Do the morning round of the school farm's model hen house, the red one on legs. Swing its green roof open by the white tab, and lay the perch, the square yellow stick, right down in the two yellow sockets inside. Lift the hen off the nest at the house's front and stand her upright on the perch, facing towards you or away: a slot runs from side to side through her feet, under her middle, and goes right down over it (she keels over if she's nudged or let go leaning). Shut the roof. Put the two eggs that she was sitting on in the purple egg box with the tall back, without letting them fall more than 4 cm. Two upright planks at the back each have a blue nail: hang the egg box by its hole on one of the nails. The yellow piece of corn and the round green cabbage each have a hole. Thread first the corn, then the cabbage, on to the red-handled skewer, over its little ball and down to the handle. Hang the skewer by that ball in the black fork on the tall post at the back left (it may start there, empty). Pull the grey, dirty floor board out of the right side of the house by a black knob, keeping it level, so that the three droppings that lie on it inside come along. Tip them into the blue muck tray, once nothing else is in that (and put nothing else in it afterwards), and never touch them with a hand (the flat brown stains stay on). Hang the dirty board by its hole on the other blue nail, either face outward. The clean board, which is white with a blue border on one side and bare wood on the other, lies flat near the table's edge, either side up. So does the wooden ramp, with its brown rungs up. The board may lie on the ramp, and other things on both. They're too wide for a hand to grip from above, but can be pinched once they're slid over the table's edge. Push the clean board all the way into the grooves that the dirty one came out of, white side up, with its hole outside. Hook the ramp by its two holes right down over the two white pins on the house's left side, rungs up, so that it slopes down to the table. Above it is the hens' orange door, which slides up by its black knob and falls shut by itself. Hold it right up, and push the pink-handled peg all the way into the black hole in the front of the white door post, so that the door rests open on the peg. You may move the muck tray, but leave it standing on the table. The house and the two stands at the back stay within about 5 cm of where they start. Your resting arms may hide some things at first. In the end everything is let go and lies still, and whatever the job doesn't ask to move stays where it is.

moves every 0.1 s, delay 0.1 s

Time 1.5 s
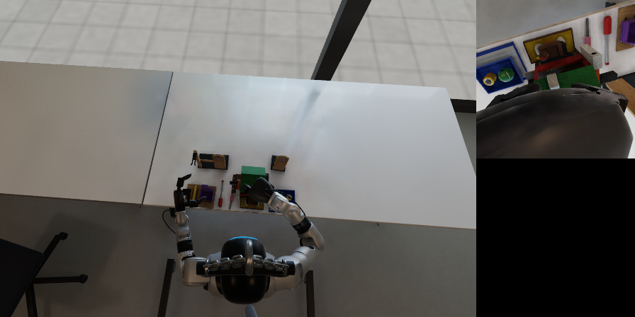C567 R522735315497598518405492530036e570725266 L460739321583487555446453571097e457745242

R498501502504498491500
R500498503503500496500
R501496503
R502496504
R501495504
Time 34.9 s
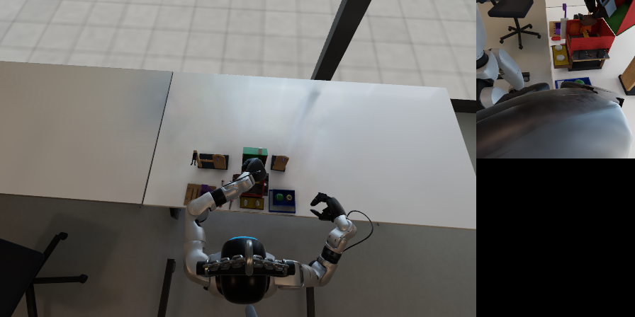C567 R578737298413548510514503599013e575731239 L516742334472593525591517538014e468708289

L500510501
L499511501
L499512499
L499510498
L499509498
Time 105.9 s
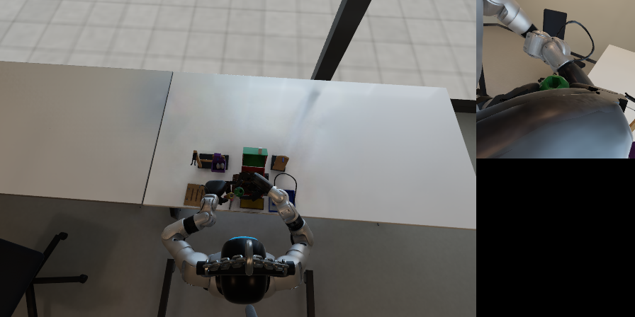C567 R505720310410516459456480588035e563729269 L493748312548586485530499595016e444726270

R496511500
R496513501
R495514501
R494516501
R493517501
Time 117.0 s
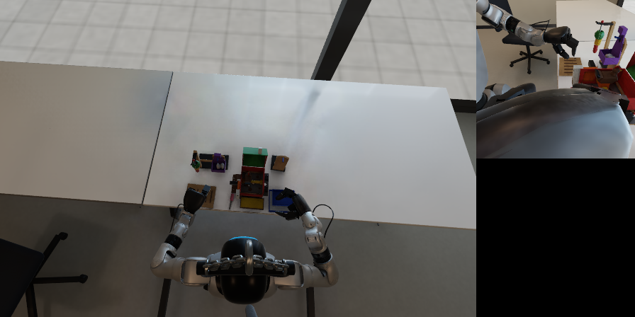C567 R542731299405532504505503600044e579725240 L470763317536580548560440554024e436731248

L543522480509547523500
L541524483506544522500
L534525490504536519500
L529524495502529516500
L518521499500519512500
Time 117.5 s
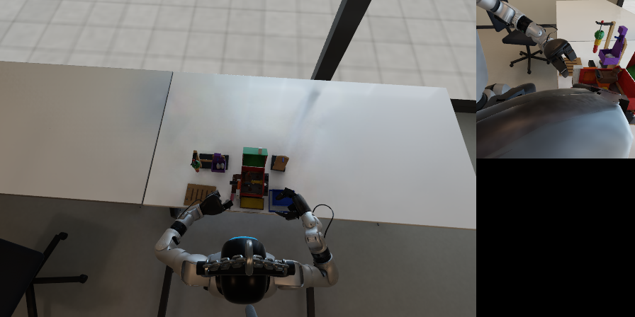C567 R542731299405532504505503600044e579725240 L488769309540584537591459494024e438729259

L510516500500513509500
L502511500499505505500
L499506501
L497502502
L497501502
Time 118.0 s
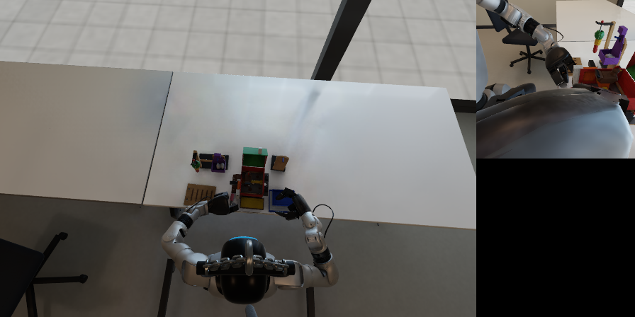C567 R542731299405532504505503600044e579725240 L494775308537588530592471473024e444729266

L497500503
L497500503
L497500503
L498499502
hold
hold
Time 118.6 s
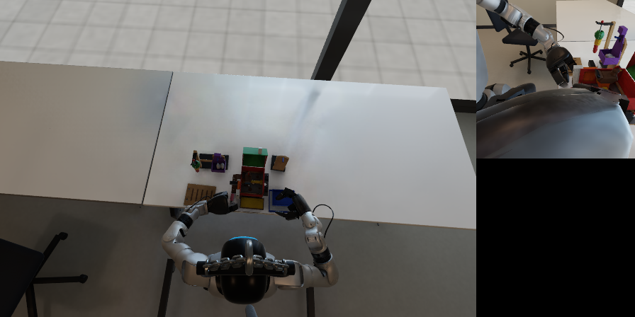C567 R542731299405532504505503600044e579725240 L493775309536588530592471474024e444729267

hold
hold
L503504504
L505506508
L502507508
L500508506
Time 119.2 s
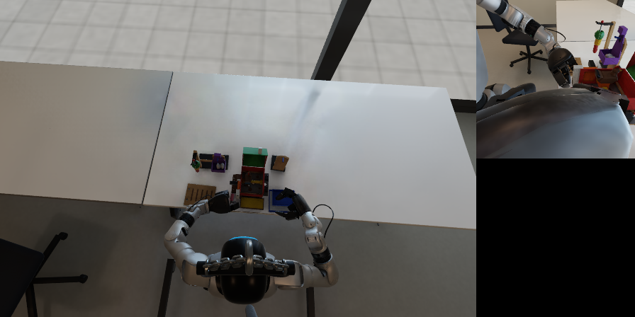C567 R542731299405532504505503600044e579725240 L494776311537588530592469475024e446730268

L501507505
L502506506
L502506506
L502506506
L502507506
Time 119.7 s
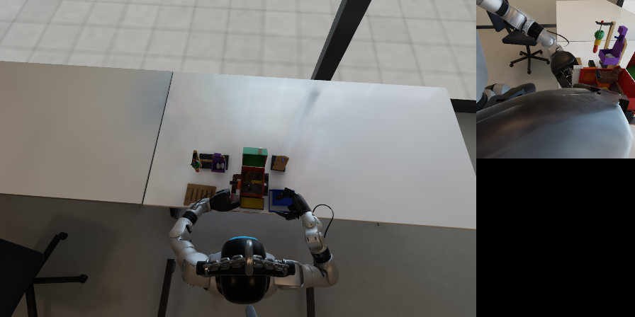C567 R542731299405532504505503600045e579725240 L496778313537588530592469475024e449731270

L500505504501501501478
L499504501501501502478
L499502499500501502488
L500501499500501502492
L500501499500501501492
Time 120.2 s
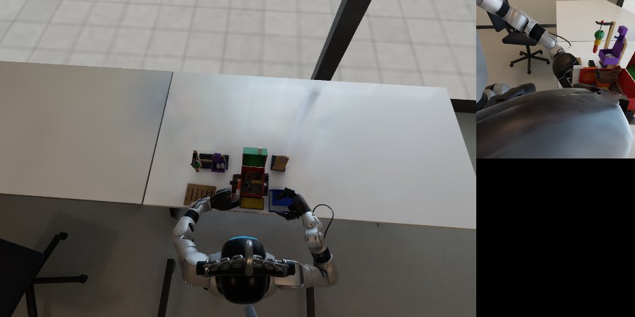C567 R542731299405532504505503600045e579725240 L496779314537588531592469475012e451731271

L500501500500501501492
hold
hold
hold
hold
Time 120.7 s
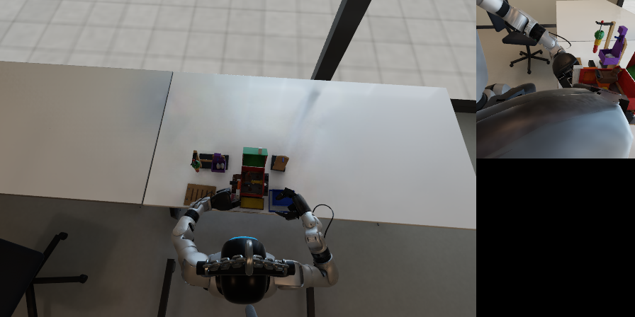C567 R542731299405532504505503600045e579726240 L496779314537588530592470475012e451731271

R492501500507497501483 L497496494
R484502501514494502483 L494491489
R471504502527489504489 L496485482496497498492
R461504503536485505494 L499481481493494494492
R453503499544485505500 L501476477484485489492
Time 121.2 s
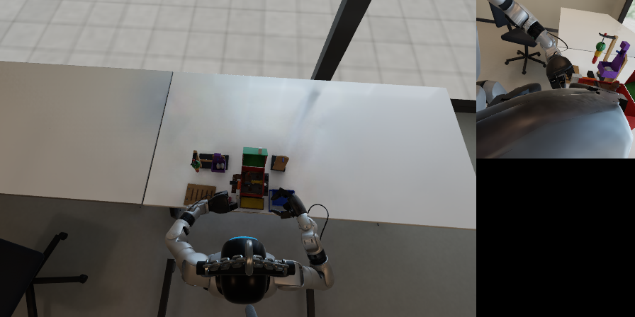C567 R536732300404528503498483599033e576730238 L492778309534590528593472478012e445730267

R447502494548486505500 L502474473475478485492
R447500485545486506500 L501470472467470483492
R449499480541486506500 L500466475463467483492
R458499479533485507500 L498465481459467483492
R465500480527485507500 L496466486457468484492
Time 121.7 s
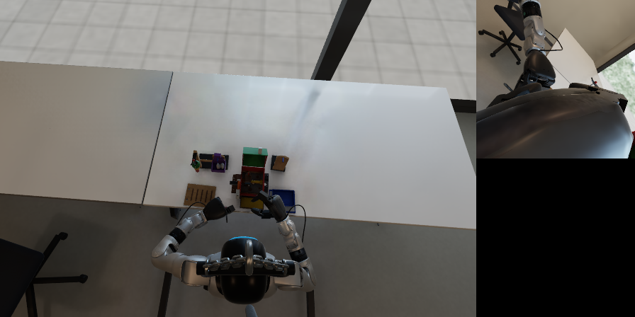C567 R517732300402519503487426566033e564740236 L491769297541591500586461532012e436728253

R475500483518487506500 L495469490454471484492
R481500486513490505500 L493471490452474483492e496495491
R488499491507494503500 L493473492450479481492e498497499
R492499494503496502500 L493474494450482480492
R495498496501497502500 L495475496449487477492
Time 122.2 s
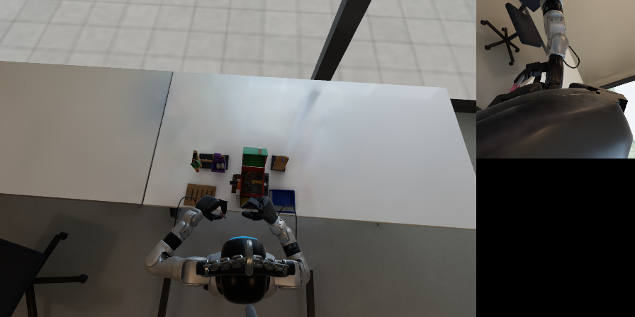C567 R508733296401516494483412545033e560742241 L488756294564566462557491581012e433726249

R495497497500498502500 L494477498449489475492
R495496497 L495478500450493472492
R496496497 L497479501451495470492
R497497497 L499480502452498468492
R498498498 L500481502453499466492
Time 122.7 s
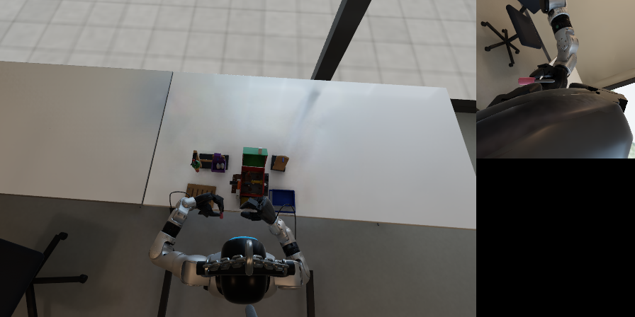C567 R508732296401515493483412544033e560742241 L486748296582508443552532579012e435726256

R499498499 L503482502455500464492
L505482502456500462492
L509483503459499460492
L511483504460497458492
L514484504465494459492
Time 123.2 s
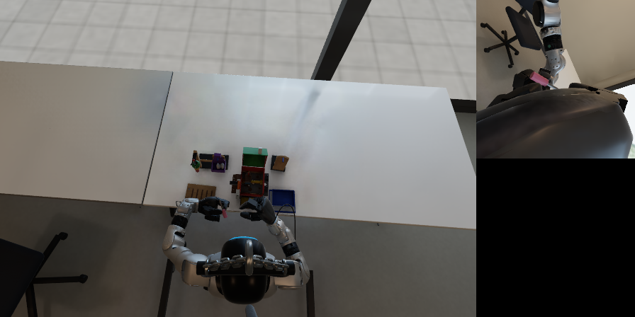C567 R507732296401515492483412544033e560742241 L489740298560426469577543546012e444733262

L515486503468491461492
L514487503474490467492
L513488503479490472492
L510489502486492480492
L507491501490494485492
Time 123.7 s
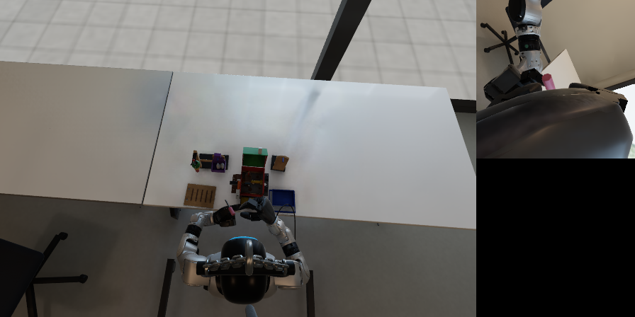C567 R507732296401515492483412544032e560742241 L496737298517402513588521542012e455742256

L503494500495497491492
L501496500498499495492
L500498499
L500498499
L500498499
L500498499
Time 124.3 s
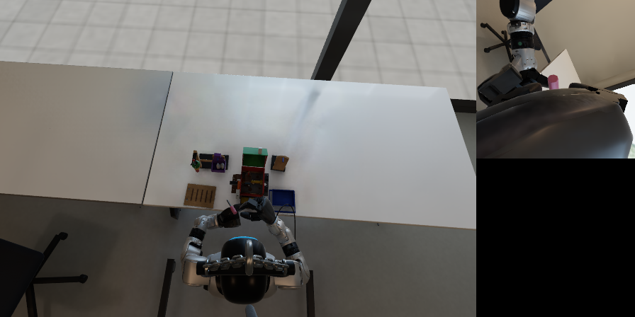C567 R507732296401515492483412544032e560742241 L497736299507402520588516545012e458744254

hold
hold
hold
hold
hold
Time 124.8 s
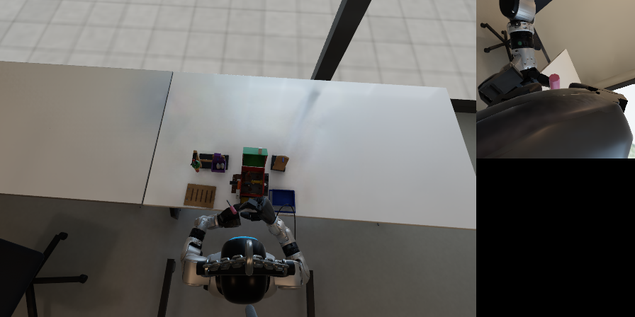C567 R507732296401515492483412544032e560742241 L497735299506402520588515545012e458744253

Re512493506
Re523486513
Re528480519
Re525478521
Re521480519
R502502501
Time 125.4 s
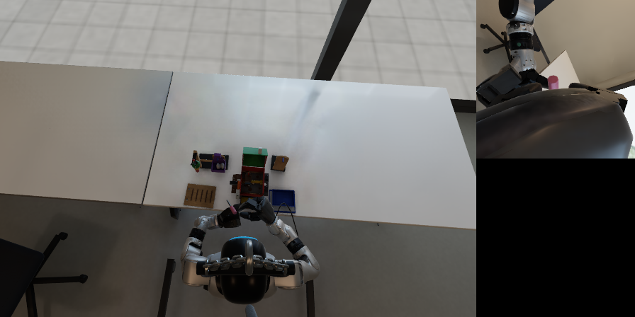C567 R506731295401514491484412544032e568737246 L497735299506402520588515545012e458744253

R503502501
R503501502
R503500502
R502500502
hold
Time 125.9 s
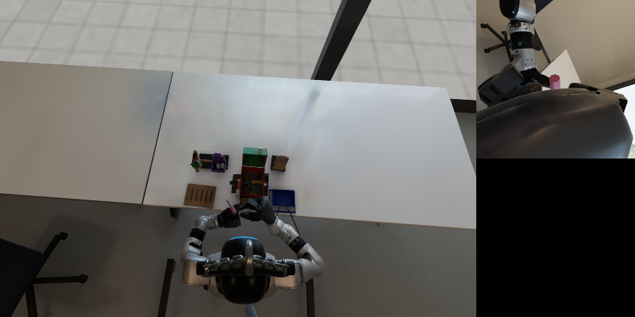C567 R507732295401514492483412544032e571734248 L497735299506402520588515545012e458744253

hold
hold
hold
R496502501498494504500
R491503502496489508500
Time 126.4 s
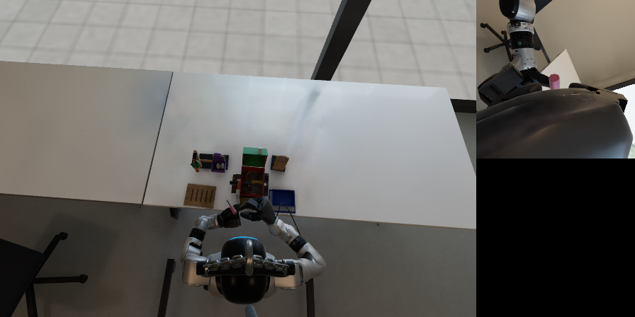C567 R507732295401514492484412544032e571733249 L497735299506402520588515545012e458744253

R489504501496490507500
R490505499496494504500
R491504497498496501500
R493502498
R493501498
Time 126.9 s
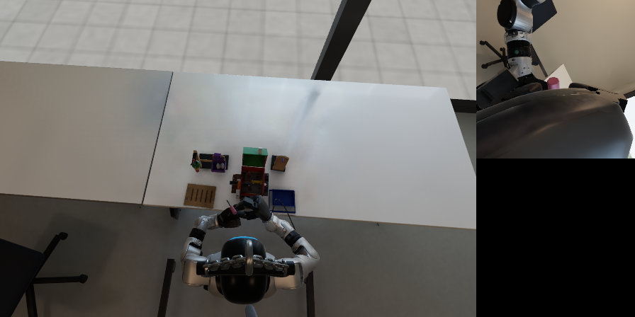C567 R502733296402506481486412546032e567735254 L497735299506402520588515545012e458744253

R492501498
R491501498
R493500498
R495500498500499500470
R497500498500499500470
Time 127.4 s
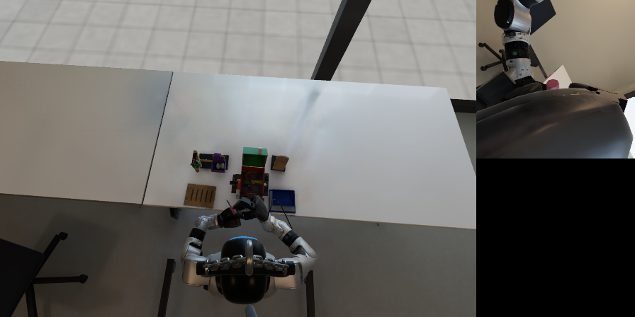C567 R500733296402505481486413547027e566736254 L497735299506402520588515545012e458744253

R498500498500499500481
R499499499501500500490
R499499499501500500490
R499499499501499500490
hold
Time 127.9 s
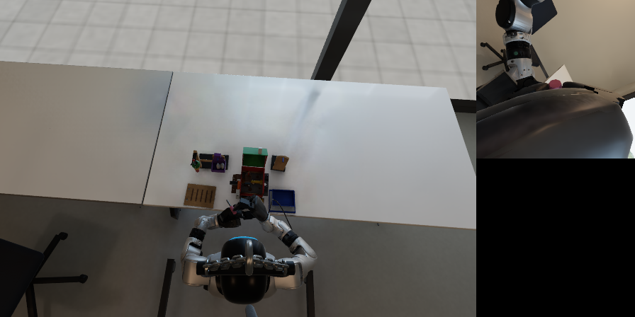C567 R500733296402506480485413547015e565736254 L497735299505402520588514545012e458744253

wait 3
L501501500500500500522
L501501500500500500522
L500501500500500501515
L499500500499500500510
L499499500500500499508
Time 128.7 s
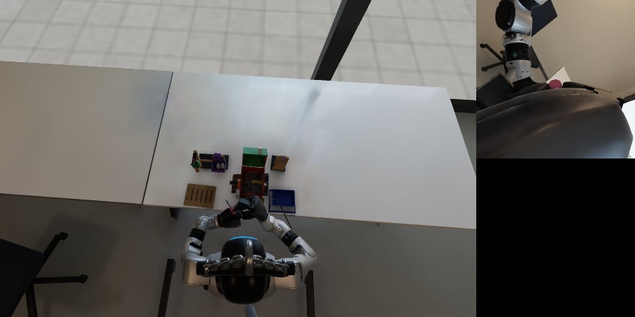C567 R499733295402505479486412546015e565736255 L497736298507402520588515545020e458744253

L499498500500500499506
L499498500500500499506
L499498500500500499505
L499499500500500499505
L499500500500500500505
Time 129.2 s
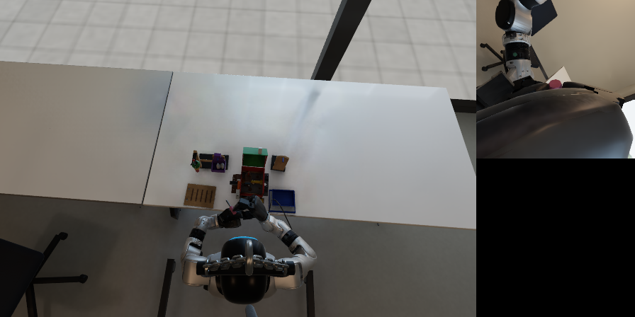C567 R499733295402505479485412546015e565736255 L497736298506402520588515544023e458744253

L499500500500500500505
L500500500500500500505
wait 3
L500510498
L499520496
L499526496501501505500
L499523496502501509500
R500505499505504497490 L494517499506503520500
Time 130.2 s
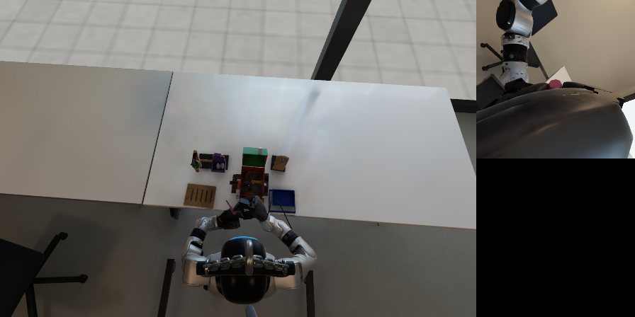C567 R499733295402506479485412546015e565737254 L496741298507402520588515545023e457743255

R501510498510508493490 L489513502510504530500
R501518496520513487490 L485510506515506541500
R501521494527516483490 L485508508519507546500
R501524494531516481490 L484505512522508549500
R501522495532514482490 L485502514524508549500
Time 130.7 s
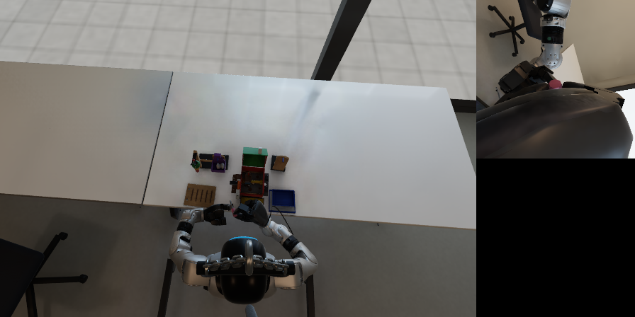C567 R501740294403526499475408530015e566738249 L490745300556417497574549546023e447736260

R500518497528511485490 L486499518527508548500
R500516498524509488490 L487496521529508547500
R499511498517507492490 L489494525531508546500
R499509497512505493490 L490493527533507545500
R499505497506502496490 L494493531535505544500
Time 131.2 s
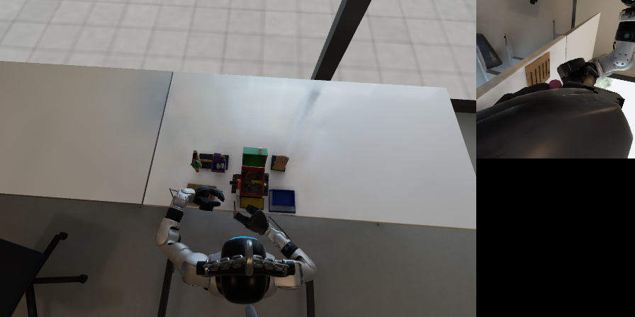C567 R502747293413542526458410503015e565739244 L486742308591481462541563566023e440722268

R498502497503500499490 L496492533537504543500
R497499497 L500494536538503543500
R497499497 L502496537539502543500
R497500497 L506501536537500541500
R497500497 L509504533535499539500
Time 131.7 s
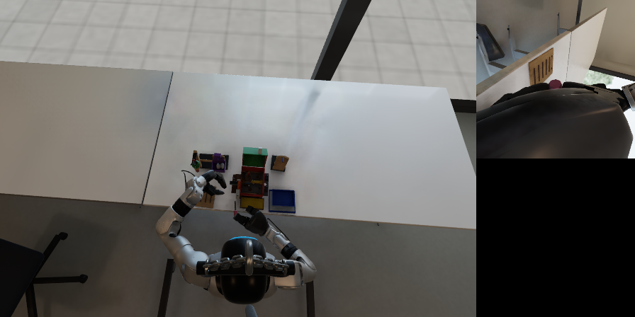C567 R502748293415543529455411500015e565739244 L489740319575555464517536592023e443713277

R498499498 L509507529530498533500
L506507526526498528500
L502504522520497521500
L500500519517497516500
L497496516512497509500
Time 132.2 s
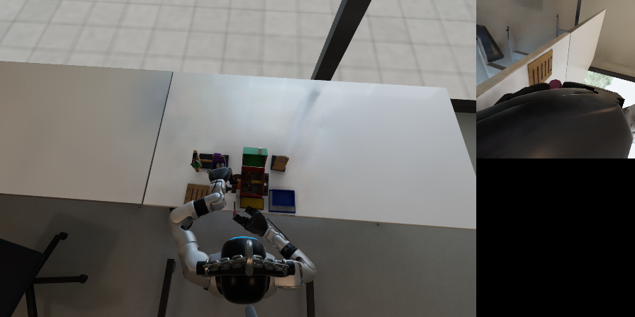C567 R502748293414543528455410500015e564739244 L496747326545589488512508599023e453714284

L495493513508497504500
L495491511506498502500
L496491510506498501500
L496491510506498501500
L496490510506498501500
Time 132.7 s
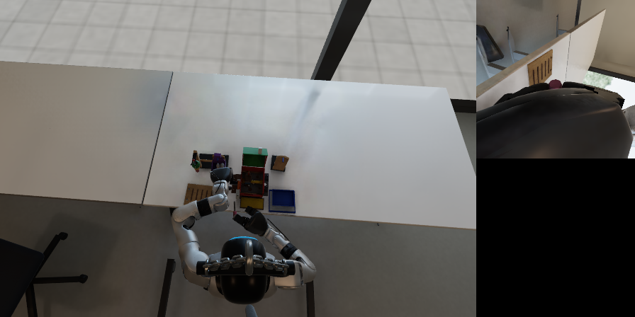C567 R502748293414543528455410500015e564739244 L497748327540591492511504599023e454714284

L497492508504498500500
L498494506503499500500
L499496504
L500498502
hold
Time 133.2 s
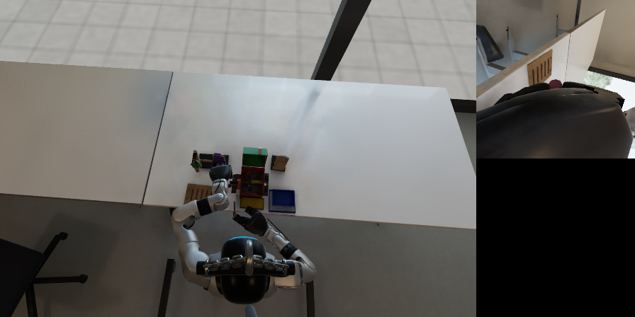C567 R502748293414543528456410500015e564740244 L496746329540592496510500600023e455714285

hold
hold
R501507507500505495490 L504508499
R502513514499510490490 L507515499
R503512515500512488490 L507518499
R504509512500511488490 L506517500
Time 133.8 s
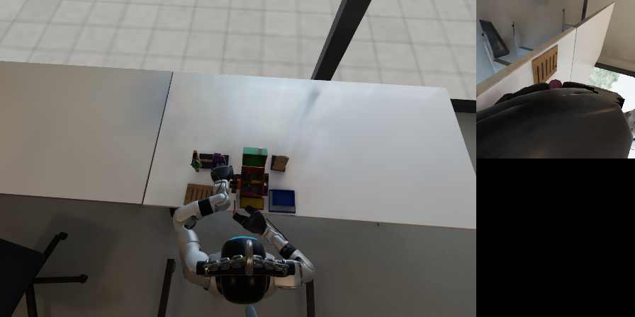C567 R502750295419548533450414504015e564740243 L497748329540592497510499600023e456715284

R503504506501507493490 L504511500499500500475
R502501503501503497490 L502507499499500501475
L500504498499500501485
L501503498500500501492
L501503498500501500492
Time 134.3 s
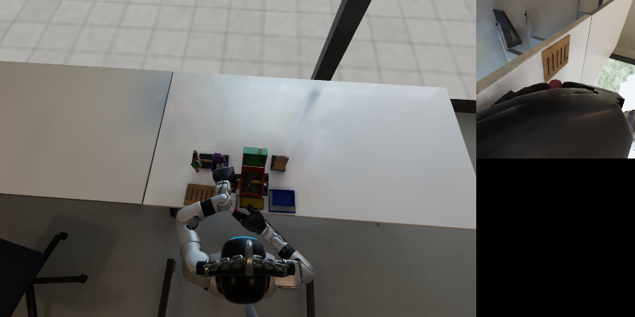C567 R502752297426554539444418507015e563740242 L498751330540592497509499600013e457717284

L501503498500501500492
L501503498
L501503498
L501503498
L501503498
L501503498
L501503498
L501494498
L501484498
L501476498
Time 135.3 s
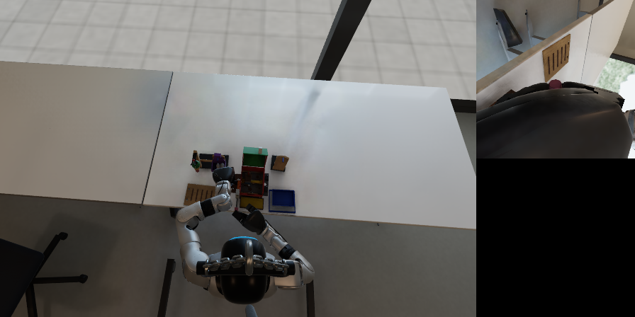C567 R503752297426555539443418507014e563740242 L498751330540592497509499600013e457717284

L501473498
L501477498
L501481498
L501490498
L501496498
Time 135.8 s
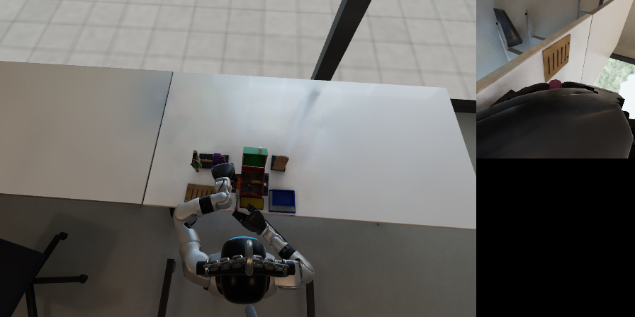C567 R503752297426555539443418507014e563740242 L498741330540592497509499600013e457710286

L501499498
hold
hold
hold
hold
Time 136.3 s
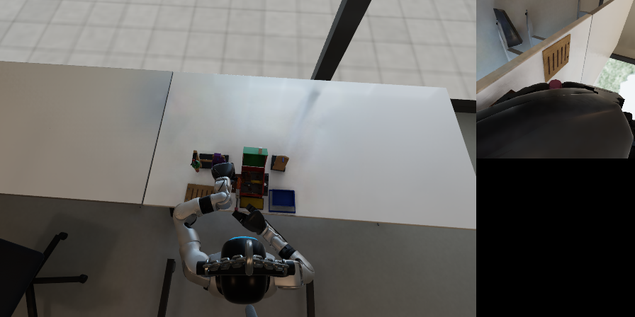C567 R503752297426555539443418507014e563740243 L498739330540592498509498600013e457710287

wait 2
R499500503
R499500506500501500490
R499500505
R500501505
R500500506
R500500508
R500500507
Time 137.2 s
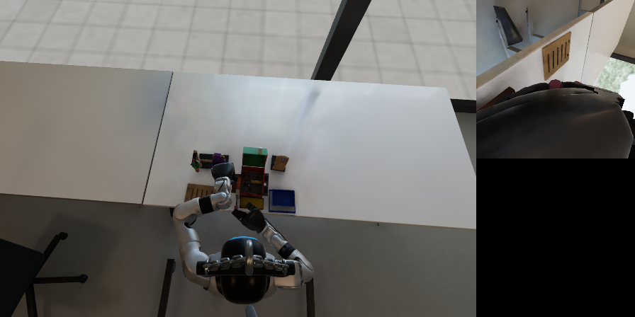C567 R502751299427555540443418507014e563741244 L498739330540592498509499600013e457709287

R500501507
R500501507
R500500509
R500499509
R500499507
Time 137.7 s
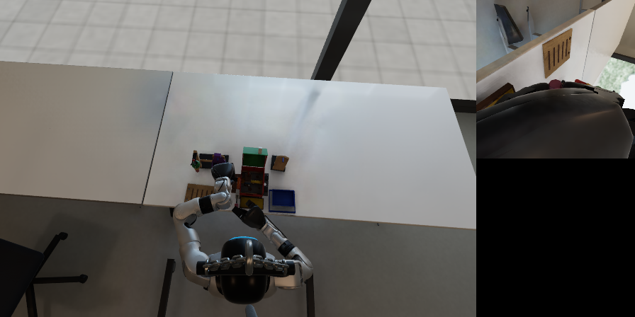C567 R503752302427555540442419507014e562741246 L498739330540592498509499600013e457709287

R500500507
R501500509
R501499510
R501499510
R500499510
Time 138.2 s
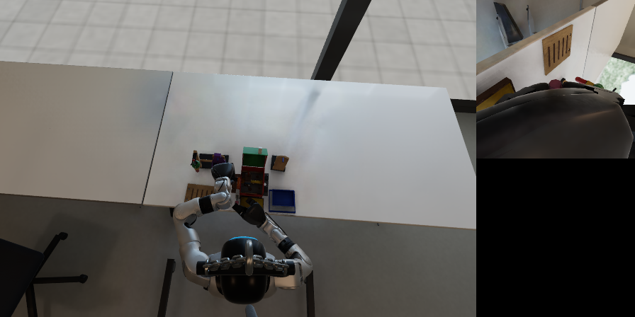C567 R503752304427556540442419507014e562740248 L498739329540592498509499600013e457709287

R500499509
R501499509
R501499510
R501499510
R500499510
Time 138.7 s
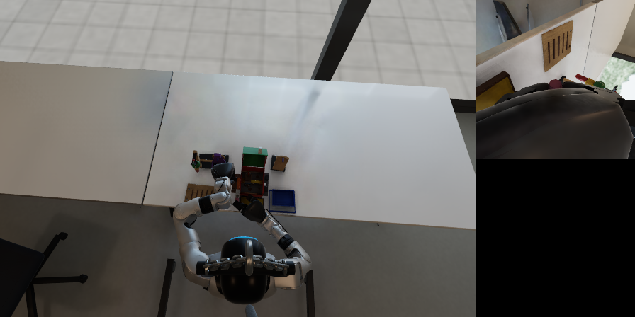C567 R503752308427556539442419507014e561740251 L498739329540592498509499600013e457709287

R500499511
R501499510
R501499507
R501499504
R501499504
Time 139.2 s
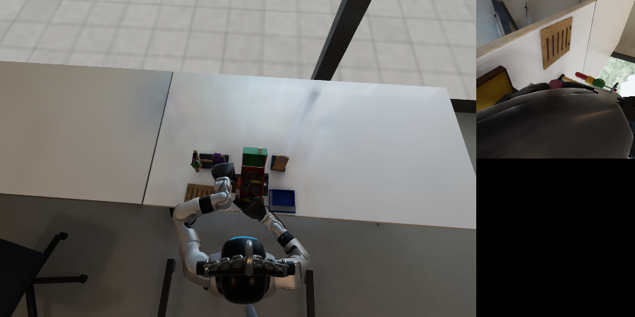C567 R503752310426555539443418507014e560740253 L498739329540592498509499600013e457709287

R501499504
R501499504
R501499504
R500500500500500500490
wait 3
R500500500500500500516 L500503500
R500500500500500500516 L500505500
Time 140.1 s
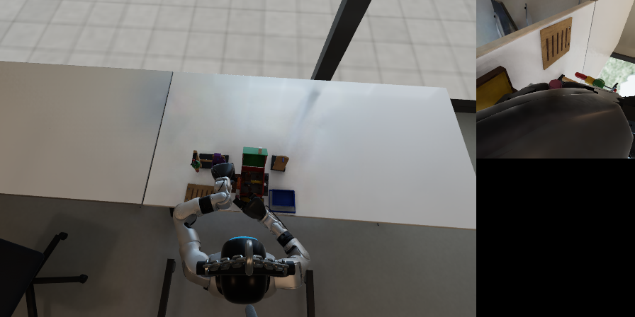C567 R503752310426555539443418507014e560740253 L498739329540592498509499600013e457709287

R500500501500500500512 L500504501500499501518
R500500500500500500507 L500502501500499501518
R500500500500500500506 L498501502500499501514
R500500499500500500505 L497500502501499501509
R500500499500500500505 L495499503501498501507
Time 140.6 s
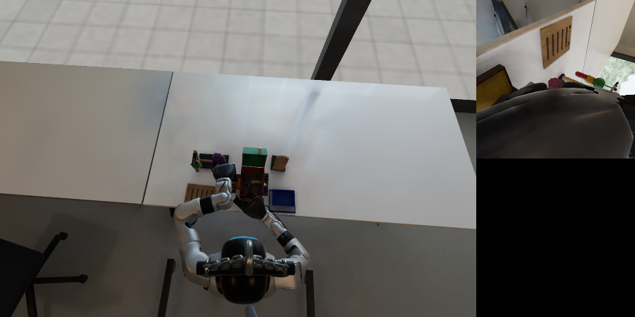C567 R503752310426555539443418507019e560740253 L500741328540591495511501599018e457710287

R500500499500500500505 L494499504502498501506
R500500499500500500505 L495499503502498501505
R500500499500500500505 L496499503501498501505
L497500502501498501505
L498500502
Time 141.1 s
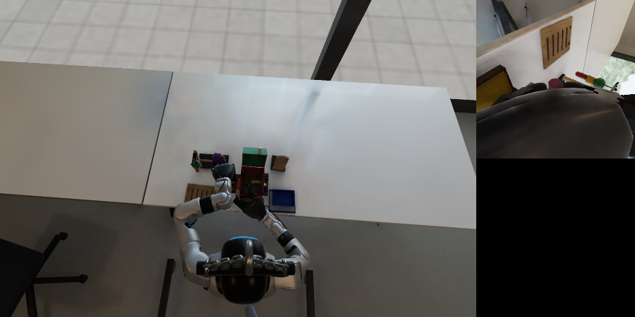C567 R503752310426555539443418507019e561740253 L499741329540592496510500600020e457710286

hold
hold
R509494496
R518488491
R523485490498501501496 L496491500
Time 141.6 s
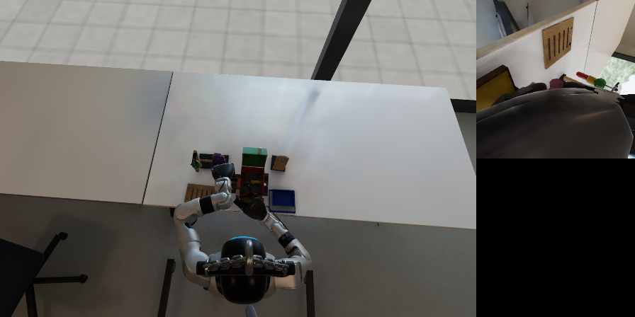C567 R504752310427556539442419507020e561739253 L499741329539592497509500600020e457710287

R523485492496503501500 L492482500
R531496496488511500500 L484479496501500494500
R540505499480519498500 L478482493502499489500
R552514504471529496500 L466486487505498480500
R561518507466535495500 L459487482507498474500
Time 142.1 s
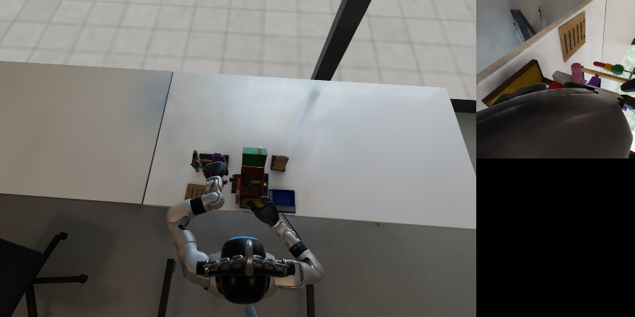C567 R517751305433564538442423526020e570736243 L492735330543590500506497600020e451708284

R564522509463539494500 L451489477506500471500
R565525511462540493500 L451486477505502470500
R558527512463539492500 L451487475503504473500
R553529511465537492500 L451489474501504476500
R541525509471532492500 L454489476501503482500
